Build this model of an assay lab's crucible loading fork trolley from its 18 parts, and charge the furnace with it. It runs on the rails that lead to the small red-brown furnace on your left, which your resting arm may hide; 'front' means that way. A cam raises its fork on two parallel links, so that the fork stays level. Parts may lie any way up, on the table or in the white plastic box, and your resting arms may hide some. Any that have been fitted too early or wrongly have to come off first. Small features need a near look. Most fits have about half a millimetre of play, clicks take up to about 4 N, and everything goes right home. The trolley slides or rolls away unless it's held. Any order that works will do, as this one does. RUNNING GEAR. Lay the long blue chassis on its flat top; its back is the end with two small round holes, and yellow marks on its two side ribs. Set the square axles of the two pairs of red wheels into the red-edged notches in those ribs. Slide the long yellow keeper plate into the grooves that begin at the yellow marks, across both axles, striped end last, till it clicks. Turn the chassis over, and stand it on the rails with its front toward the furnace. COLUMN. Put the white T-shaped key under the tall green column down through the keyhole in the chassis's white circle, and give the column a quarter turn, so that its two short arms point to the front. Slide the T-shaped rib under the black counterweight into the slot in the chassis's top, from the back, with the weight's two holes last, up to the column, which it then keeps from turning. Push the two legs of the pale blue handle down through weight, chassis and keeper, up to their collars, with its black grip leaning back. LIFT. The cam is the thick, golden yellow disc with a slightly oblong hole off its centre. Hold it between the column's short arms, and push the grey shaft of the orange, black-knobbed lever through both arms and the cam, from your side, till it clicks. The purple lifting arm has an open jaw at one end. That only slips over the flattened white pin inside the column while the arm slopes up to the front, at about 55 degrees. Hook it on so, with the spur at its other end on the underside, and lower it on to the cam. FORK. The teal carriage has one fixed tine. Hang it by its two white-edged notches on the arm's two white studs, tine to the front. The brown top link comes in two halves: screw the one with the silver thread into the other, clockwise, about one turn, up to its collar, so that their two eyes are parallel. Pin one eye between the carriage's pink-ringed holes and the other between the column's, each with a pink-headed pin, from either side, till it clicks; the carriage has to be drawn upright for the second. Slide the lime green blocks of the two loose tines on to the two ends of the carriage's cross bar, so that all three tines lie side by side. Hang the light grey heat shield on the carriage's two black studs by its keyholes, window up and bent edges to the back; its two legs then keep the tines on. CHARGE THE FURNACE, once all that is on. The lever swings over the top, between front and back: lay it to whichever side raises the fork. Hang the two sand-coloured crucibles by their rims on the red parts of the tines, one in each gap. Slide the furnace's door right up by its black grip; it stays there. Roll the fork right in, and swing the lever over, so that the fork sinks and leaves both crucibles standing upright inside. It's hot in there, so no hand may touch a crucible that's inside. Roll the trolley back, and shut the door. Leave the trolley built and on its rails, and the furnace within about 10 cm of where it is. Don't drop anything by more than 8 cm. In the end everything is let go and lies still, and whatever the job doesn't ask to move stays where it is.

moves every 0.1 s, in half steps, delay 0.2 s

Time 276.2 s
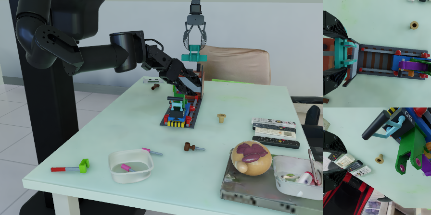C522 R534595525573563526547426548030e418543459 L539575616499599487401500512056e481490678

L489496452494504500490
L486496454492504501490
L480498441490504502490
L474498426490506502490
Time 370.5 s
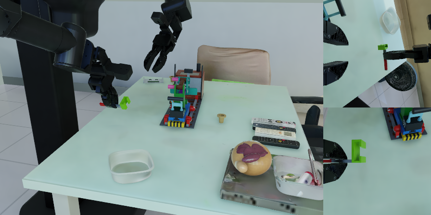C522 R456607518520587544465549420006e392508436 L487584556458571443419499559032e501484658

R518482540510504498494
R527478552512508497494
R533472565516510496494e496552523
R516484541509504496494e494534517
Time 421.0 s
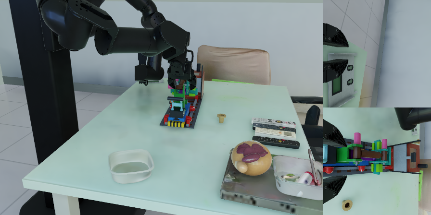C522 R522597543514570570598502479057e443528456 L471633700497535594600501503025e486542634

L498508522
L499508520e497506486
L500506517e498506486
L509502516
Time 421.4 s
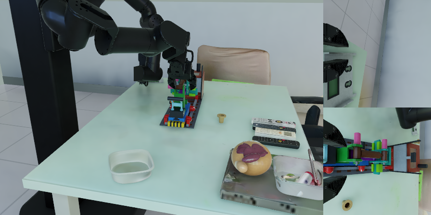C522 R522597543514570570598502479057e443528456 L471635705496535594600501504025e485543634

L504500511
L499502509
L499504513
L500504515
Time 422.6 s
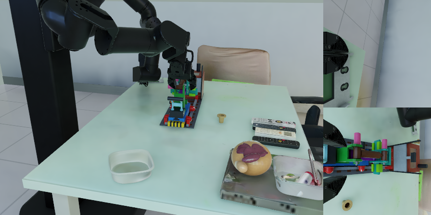C522 R522597543514570570598502479057e443528456 L471636709497534594600501503003e485543633

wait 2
R494482513505508507500 L501470497
R487462527509514511500 L501440497
R482444542515518516500 L511416485499492492498
R479438545516522519500 L517406467498484486498
R480452541513520516500 L524416464498484486498
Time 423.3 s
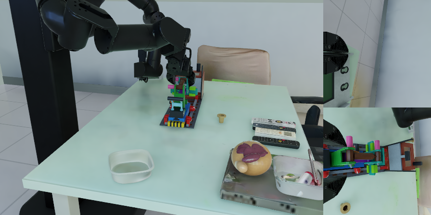C522 R520591548515566573595511471057e442529456 L471626708496534594600498505003e491535638

R483468539512516513500 L521430468497488486498
R484478535512514513500 L517434474497488488498
R489486522507508508500 L512460487500492494498e522454506
R489490522507510508500 L514460486499494492498e520452503
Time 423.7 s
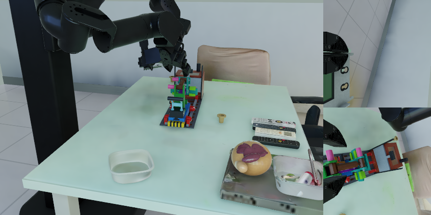C522 R517584555517562577589523461057e441531457 L474612702491536593598489514003e498521646

R485492528510514513500 L515442479500492489498
R480492536510514515500 L521432477499488487498
R489496522506510509500 L514458486499492492498
R489496522507510508500 L512458487499494492498
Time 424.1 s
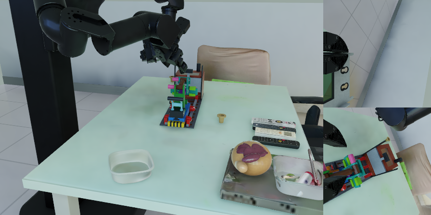C522 R514582561519558579583532456057e439534459 L476602698487537592596483521003e502509649

R487498527510514513500 L510442481500490489498
R479500534512514514500 L518434475499488487498
R487500520507508508500 L514460486499494492498e491462525
R487500520508510510500 L513460484499492492498e488464529
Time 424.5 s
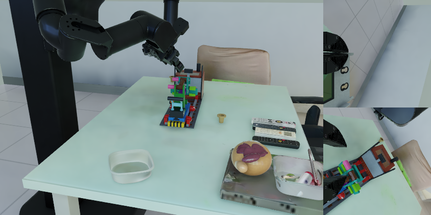C522 R512581566522555580576542451057e437538462 L479591693483539590593476528003e503498652

R488498529509514511500 L509446475498486490498
R480502536510516515500 L522436469498486486498
R487500520508510510500e479526523 L513460484498492490498
R486500523508510510500e476526525 L515466479499490487498
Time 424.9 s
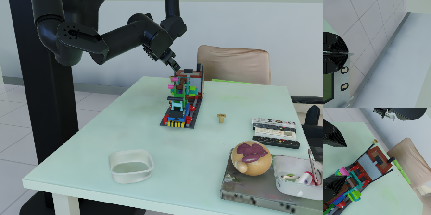C522 R510581571525552582568550447057e434543465 L481581688479541588588470535003e502488656

R485500532510516513500 L517456467500484483498
R480500536512514514500 L527454465499486481498
R479502539513516516500 L528460458498482479498
R479506543516522519500 L531464449497476477498
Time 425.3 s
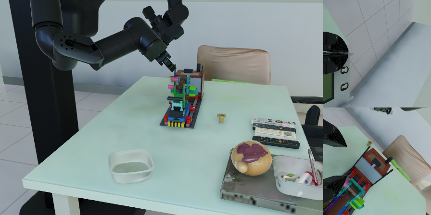C522 R507581578529548583557560444057e428549472 L485572681474546585580460545003e501477657

R481504533512514514500 L526478468500486483498
R479516532510514515500 L525490471500486483498
R482524540514522518500 L525494455498478479498
R470544549517522521500 L535496447498476475498
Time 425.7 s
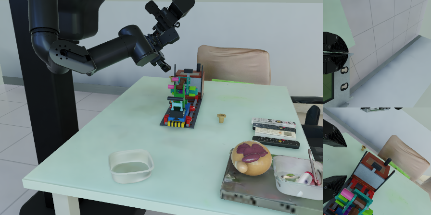C522 R504582584534545583545569444057e421554478 L489568674469550581568452555003e500470656

R469558547515520522500 L535498449498478475498
R475548534511514517500 L524500464497486482498
R480550530510510513500 L524500464497486482498
R485560528509512511500 L524500453498480479498
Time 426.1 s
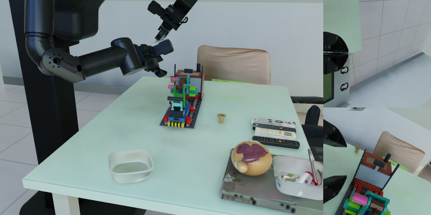C522 R500591593541541581525581447057e411559487 L495568663466557574548443566003e500466654

R483552522506510510500 L524498462498484484498
R482546520506508510500 L525498460497484482498e494498507
R489548520506508510500e493502514 L529500449498476475498e495498509
R484548519506508510500e496502510 L532500440496474474498
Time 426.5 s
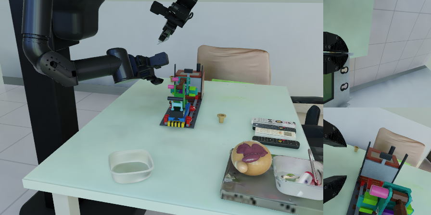C522 R499600597545539580517585450057e406560492 L500568655464563569531438573003e500464653

R487538516505506507500 L534500439496476474498
R491520510 L534500441498474473498
R493508505 L534500441498474473498
L534500441496476474498
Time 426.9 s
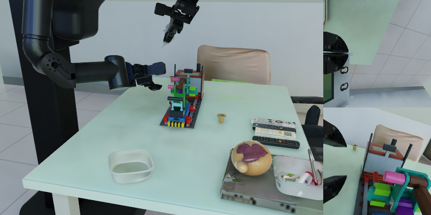C522 R497607600546539580511587452057e405561494 L505568644464571561506437577003e499463654

Re510498487 L532498440496476474498e500496496
Re513498484 L532498440498476473498e503496492
R499506496 L529500439496476474498
L532500440496476474498
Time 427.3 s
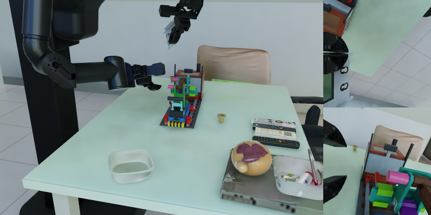C522 R496607601546538580510587452057e406561494 L513568630468580552475441576003e499460651

L532500440498476475498
L532502440498476475498
L530504440496476474498e513506478
Re514498486 L530512440496476474498e516514476
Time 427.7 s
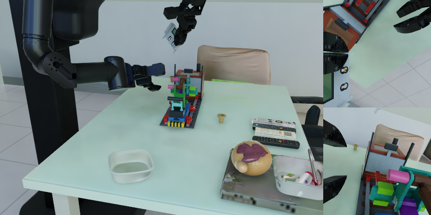C522 R496607600546539580510587452057e407560493 L519568619474586545453448571003e501459647

Re514496486 L528520437497474476498
L527528439498476475498
L530532440498476475498
L515522464498486486498e518528475
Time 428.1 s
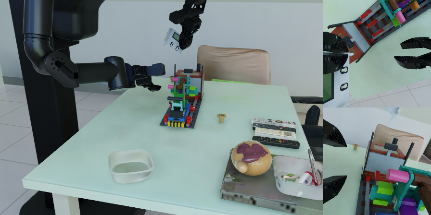C522 R496607600546539580510587452057e408560491 L526571607484591539430462561003e504461641

L516528465498488486498e517536478
L521540457497480482498
L517534461498486486498
Re513498488 L517536461498486486498
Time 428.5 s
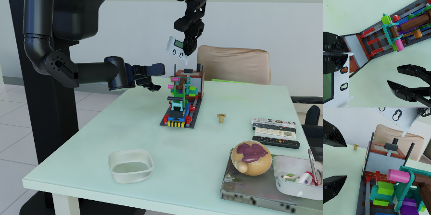C522 R496607600546539580510587452057e408560491 L531577599492593536418473550003e508467634

Re513496488 L522546454497482482498
L516544459498486486498
L515542462498486486498
L517540461498484484498e508562467
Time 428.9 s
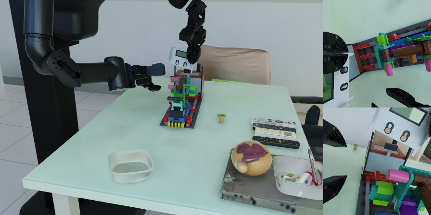C522 R496607600546539580510587452057e409560490 L536586590500594534409486539003e512477625

L510536466497486488498e506556472
L507532469497490493498
L508524473499492492498
L506520478500492494498
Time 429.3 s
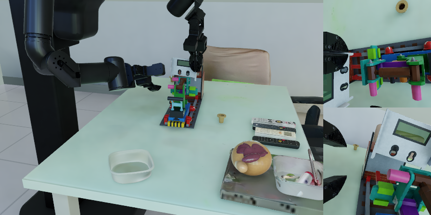C522 R496607600546539580510587452057e409560490 L539592584506594533405495531003e513486620

Re511498491 L503518481499494496498
Re511496491 L504512488
L500506489499498498498
L498502486
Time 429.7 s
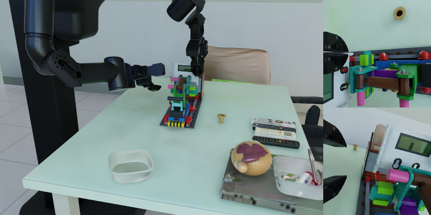C522 R496607600546539580510587452057e410559489 L540596580508594533403499526003e513491615

L497504482
L499504481e499496477
L498504486e500494478
L503500492
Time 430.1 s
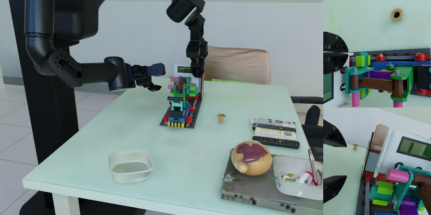C522 R496607600546539580510587452057e411559488 L540596578508594533403500525003e513492614

hold
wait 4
L500500500501498497498
L499500498502496499498
L495502493
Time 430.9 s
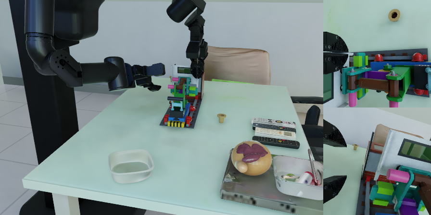C522 R496607600546539580510587452057e411559488 L540596577509594533403501525003e513491611

L496500491
L496500491
L496500491
L496500491
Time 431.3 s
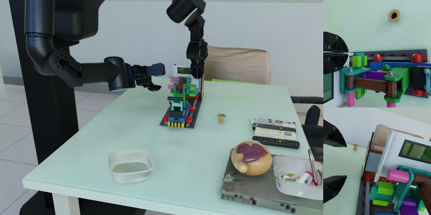C522 R496607600546539580510587452057e411559488 L540596576508594533403500524003e513492610

L496500489e498490486
L500500500
L500500500
hold
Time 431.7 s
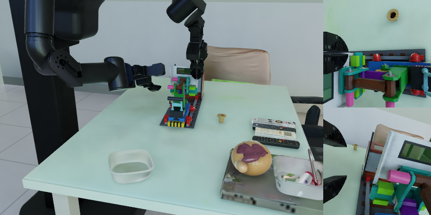C522 R496607600546539580510587452057e411559488 L539597574508594534403500524003e513491608

hold
hold
hold
L498498505
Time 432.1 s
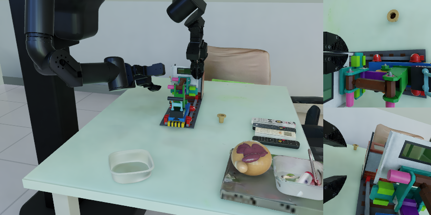C522 R496607600546539580510587452057e411559488 L539597575508594534403500524003e513491608

L500498511
L503496512
L505496507
L504498505
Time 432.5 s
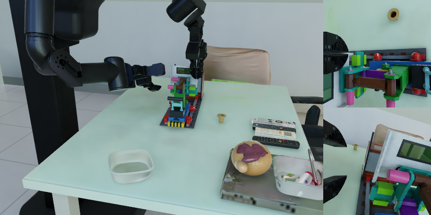C522 R496607600546539580510587452057e411559488 L539596576508594533403500524003e513491609

L502500506
L502500506
L502500506
L501500504
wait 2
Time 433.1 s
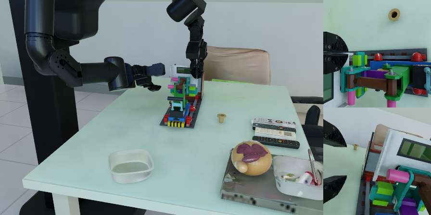C522 R496607600546539580510587452057e411559488 L539596576508594533403500524003e513490610

hold
L502500499498498501498
hold
L499500492
L497500486
L497502486
L497502488
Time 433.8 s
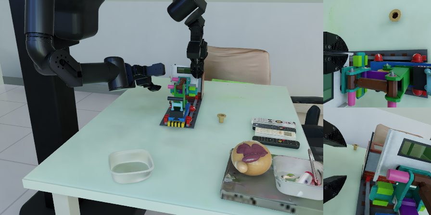C522 R496607600546539580510587452057e411559488 L539596576508594533403500523003e513490609

L497500486e500490483
L500500500500500500498
L500500500
hold
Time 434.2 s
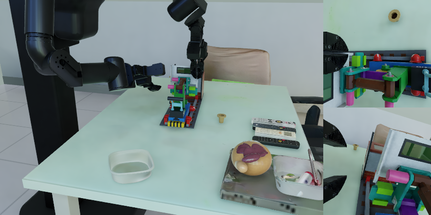C522 R496607600546539580510587452057e411559488 L539596575508594534402500522003e513490608

hold
hold
L500500504
L502502510
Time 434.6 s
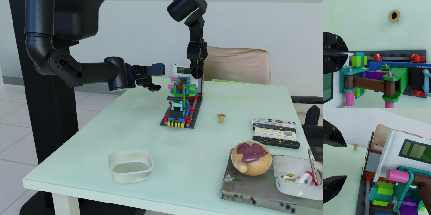C522 R496607600546539580510587452057e411559488 L539596575508594534403500522003e513489608

L502502510498500501498
L502500506
hold
hold
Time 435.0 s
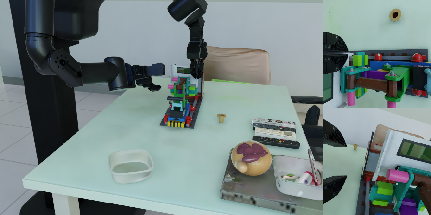C522 R496607600546539580510587452057e411559488 L539596577507594533403500522003e513489609

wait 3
L502500499
L500500496
L501498493
L498500490
L498500490
